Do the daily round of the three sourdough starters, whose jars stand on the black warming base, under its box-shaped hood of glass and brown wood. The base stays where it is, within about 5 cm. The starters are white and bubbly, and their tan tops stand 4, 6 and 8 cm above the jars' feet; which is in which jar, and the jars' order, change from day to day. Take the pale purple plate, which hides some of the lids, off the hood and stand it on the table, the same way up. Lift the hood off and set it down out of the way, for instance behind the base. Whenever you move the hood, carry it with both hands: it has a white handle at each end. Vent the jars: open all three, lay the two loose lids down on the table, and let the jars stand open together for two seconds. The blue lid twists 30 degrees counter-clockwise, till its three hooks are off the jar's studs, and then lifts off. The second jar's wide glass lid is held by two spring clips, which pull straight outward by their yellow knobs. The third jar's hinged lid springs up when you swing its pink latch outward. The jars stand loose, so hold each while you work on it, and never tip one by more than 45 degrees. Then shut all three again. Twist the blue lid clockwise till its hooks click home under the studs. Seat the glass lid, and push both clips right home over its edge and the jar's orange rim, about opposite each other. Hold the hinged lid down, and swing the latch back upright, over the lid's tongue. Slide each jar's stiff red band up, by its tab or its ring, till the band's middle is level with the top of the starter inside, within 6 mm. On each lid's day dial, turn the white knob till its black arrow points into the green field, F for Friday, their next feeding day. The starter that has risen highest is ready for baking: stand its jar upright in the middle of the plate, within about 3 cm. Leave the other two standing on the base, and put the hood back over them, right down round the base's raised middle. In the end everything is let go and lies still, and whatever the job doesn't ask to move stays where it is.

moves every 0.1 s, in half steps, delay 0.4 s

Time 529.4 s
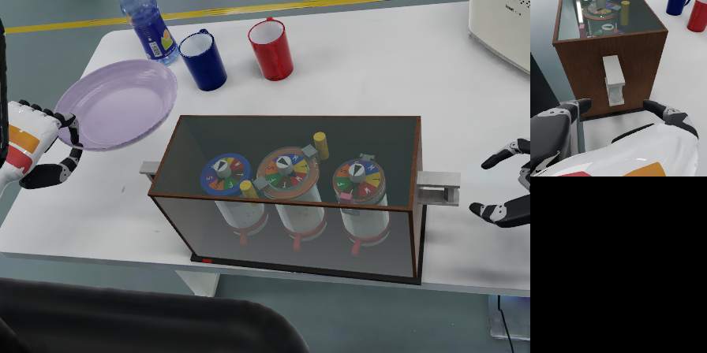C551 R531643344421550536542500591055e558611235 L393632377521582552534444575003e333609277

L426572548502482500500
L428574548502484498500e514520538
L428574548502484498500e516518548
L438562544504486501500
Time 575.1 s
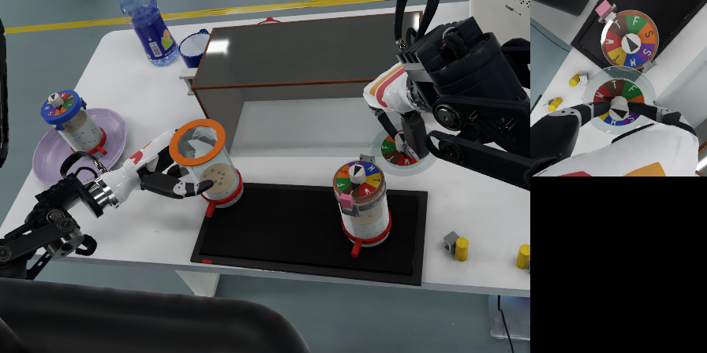C551 R516639358501600499459501591019e561568282 L433654380596525485515500599065e356630301

R599582495500512500490 L484520559501460496490
R595582496502514500490 L496516540503476495490
R579572498502512502490 L502520520501490496490
R567564498500508502490 L506518507
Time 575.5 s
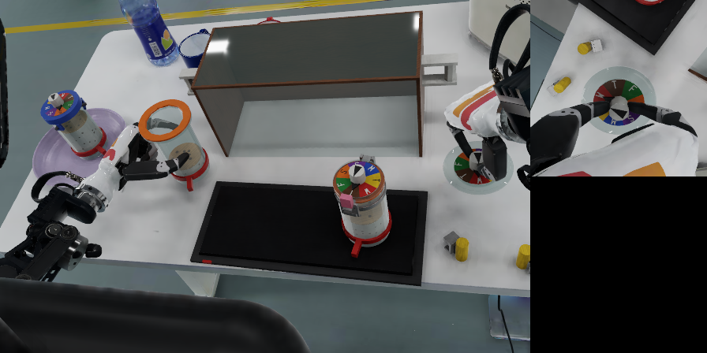C551 R537654357500600499468501595019e565575275 L420659398592527529470500595065e360635296

R539548502 L505506503
R517538503 L504502501
R503528505
R501522504
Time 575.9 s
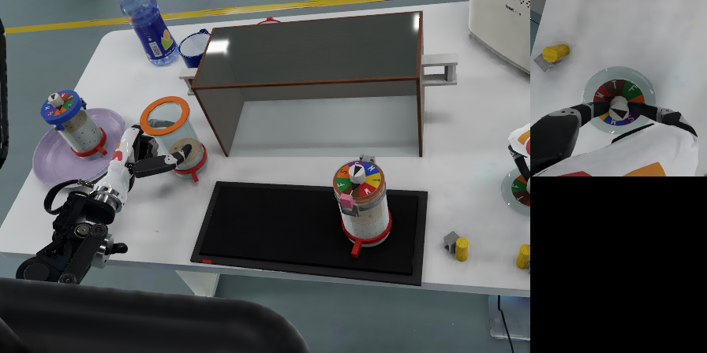C551 R555670356499600499475501597019e565581275 L419663403589525538460499592065e367638297

R497510505
R497504503
R496502501
R494502499
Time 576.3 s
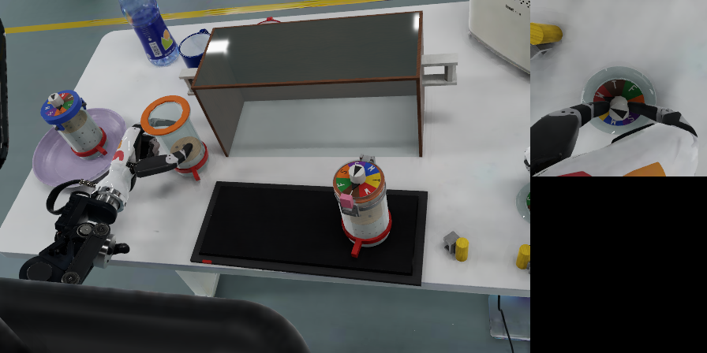C551 R557677356500600500476500597019e564585277 L419663403589524539460499592065e368638298

R494502499
R494502499
R494502499
R494502499
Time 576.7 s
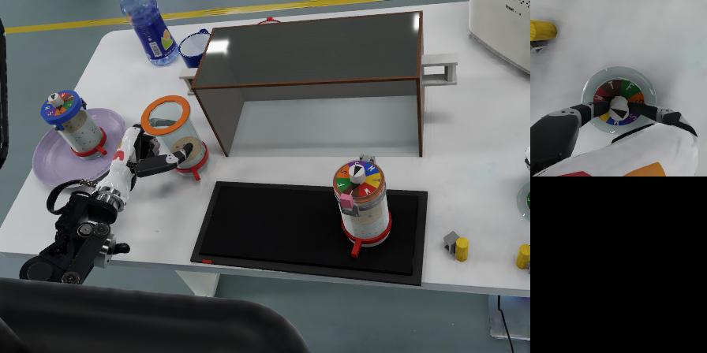C551 R558677356500600500477500597019e564586277 L419663403589524539460499592065e368638298

R496502501500500500529 L500502500500500500535
R500500502500500500529 L500502500500500500535
R498500500500500500517 L500502500500500500523
R501496504502500502506 L500498500502500500506
R497474503502498502505 L479492490
R497450505 L457486480
R468436503504486499500 L443486463
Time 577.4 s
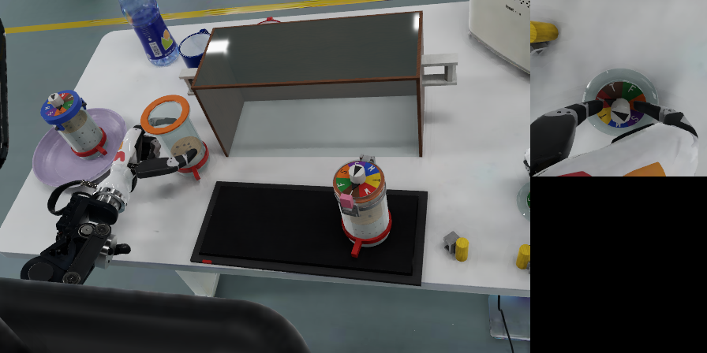C551 R558677356500600499477501597034e564585277 L419664403589524539460500592088e367638297

R438434499506472499500 L448488448
R410430492506462499500 L473494428498502502500
R399424487505458497500 L493498418
R391420486506458499500 L534500417498520502500
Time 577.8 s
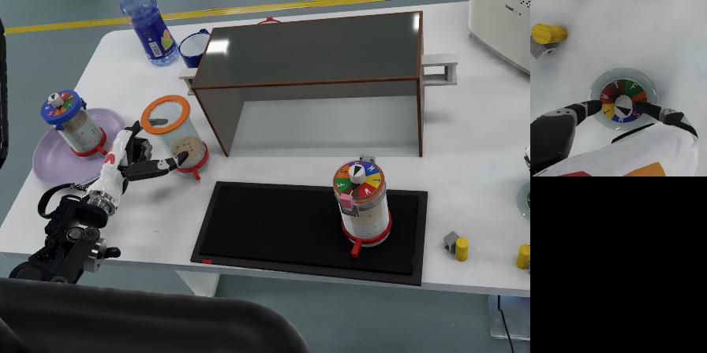C551 R555671355500600499473501596035e565582275 L413661399589523539461499592088e363637293

R391418488508460498500 L569500418498536500500
R392418490508462498496 L594494443500548500500
R390420491506464499500 L609494463500556502500
R383430490506460499500e492494522 L614486478504554501500
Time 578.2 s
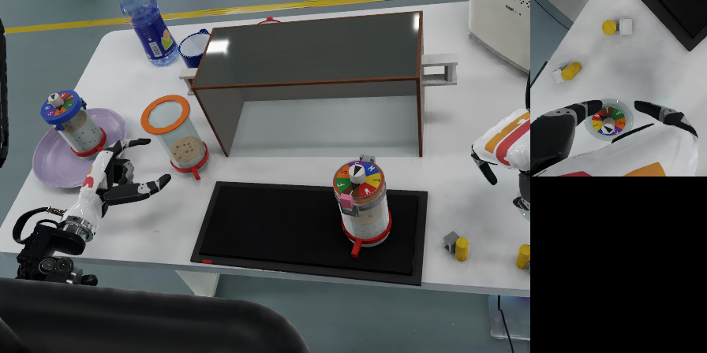C551 R535657351502600500446501584035e566574273 L414660383592524532467500594088e357635284

R375440490508452498500e487500535 L617484483504552499500
R385458490506452499500 L621484483504548499500
R398468491506452499500 L623480484506542499500
R425478495506464499500 L626480479503536497500e574512560
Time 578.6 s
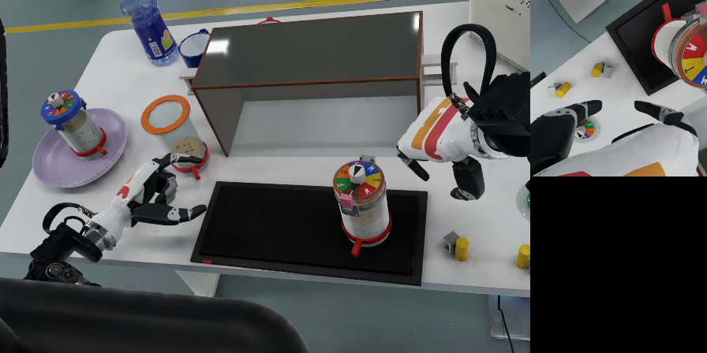C551 R513643347504600503425501566035e564570275 L436660372597525495505501600088e357634289

R445482499504476501500 L628482477503532497500
R472488502502488502500 L617484475501528496500
R489490504504496501500 L600484481501524496500
R495492507 L573488487502518498500
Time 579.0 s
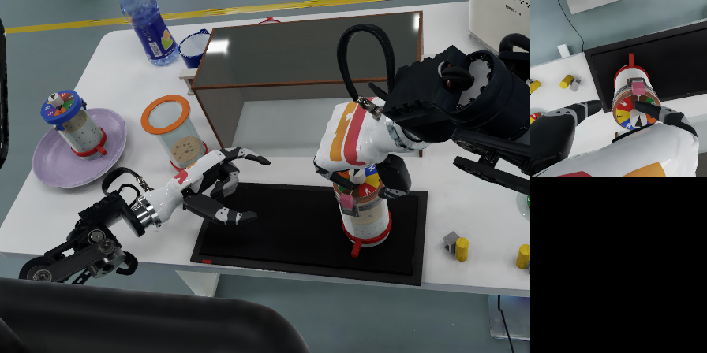C551 R493638344504600507408501540035e561570282 L461660367590526465536501593088e367635303

R495492505 L553488491502512498500
R497492505 L528492496502506500500
R497494505 L510494498e502492512
R497496503 Le496494509
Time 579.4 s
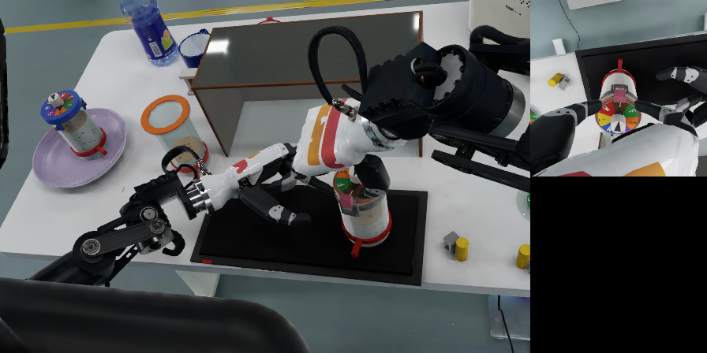C551 R490637344504600507407501536035e559569285 L480659362583525450552501586088e379635311

L497496507
L499496504
L499498504
L499498504
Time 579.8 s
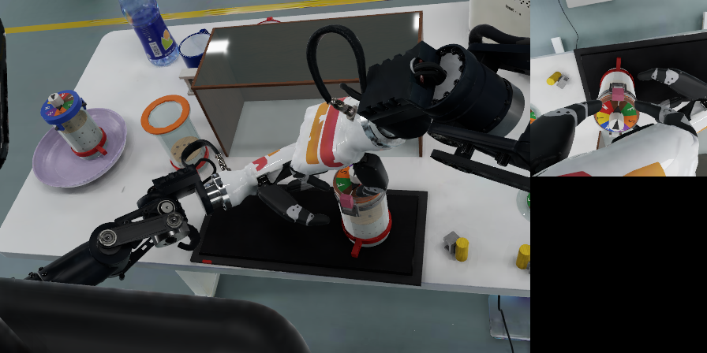C551 R490636345503600508406500535035e559569285 L484658361581525447554501584088e383635314

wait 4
L512504491
L525508482
L537512472
L541514471
L535512474
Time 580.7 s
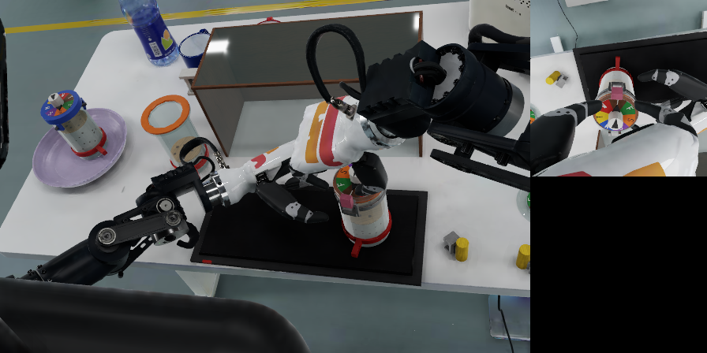C551 R489636345503600508406500535035e559569285 L484658361582525448554500584088e384635314

L528508478e512496508
L516506486498500498460e502492512
L502500502502500500460
L498502500500502502460
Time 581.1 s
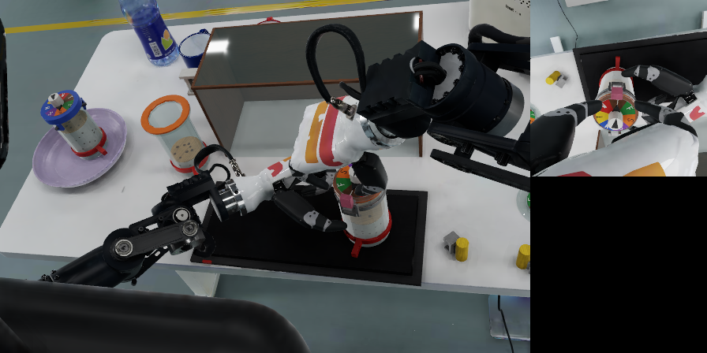C551 R489636345503600508406500535035e559569285 L491660357582525448554500584088e387635313

L500502500500500502460
L500502500500500500460
L500502498500500500460
L500506498
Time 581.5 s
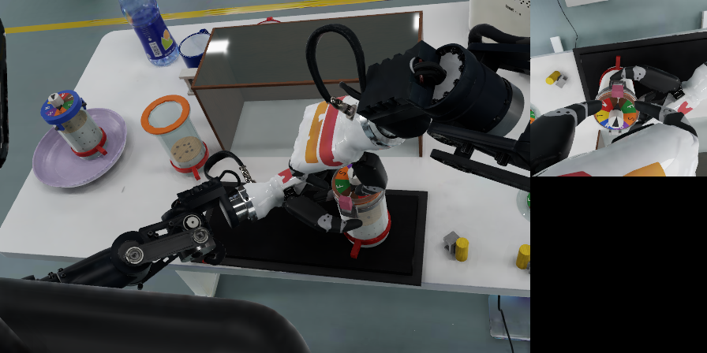C551 R489636345503600508406500535035e559569285 L493660355582524448554500584065e388635314

L498508498
L498508498
L500508500
L500508500
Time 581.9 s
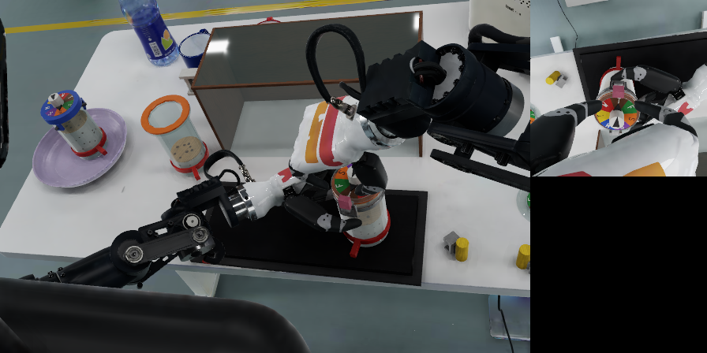C551 R489636345503600508406500535035e559569285 L493660355582524448554499584065e388635314

L500508500
L498508498
L498508498
L498508500
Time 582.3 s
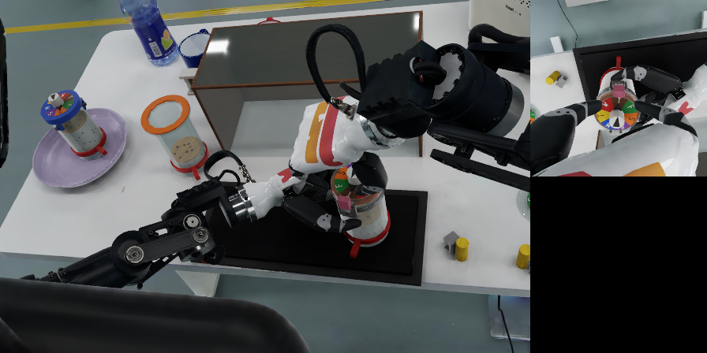C551 R489636345503600508406500535035e559570285 L493660355582524448554499584065e388635314

L498508498
R498516498 L498508498
R496532499 L498508500
R499540496 L498508498
R502538498 L498508498
R502524500498502500466 L498508500e496492511
R502510500498502500466 L498508498e496492511
R500502500500500500492 L498508500
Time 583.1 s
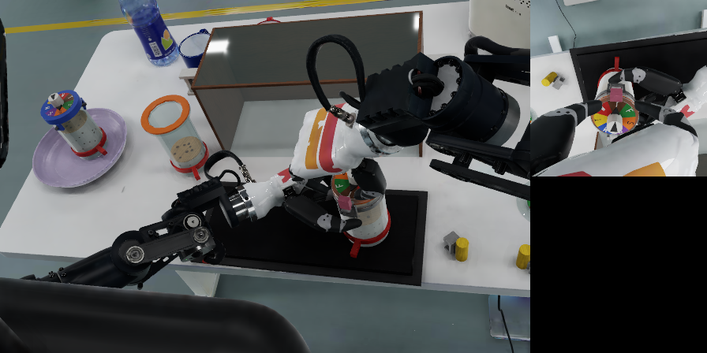C551 R489640345503600509406500535035e559571286 L493660355582524448554499584065e388634315

R500502500500500500492 L498508498
R500502500500500500492 L498508498
R496502491509500496492 L500508500
R492504479521500492492 L500508502
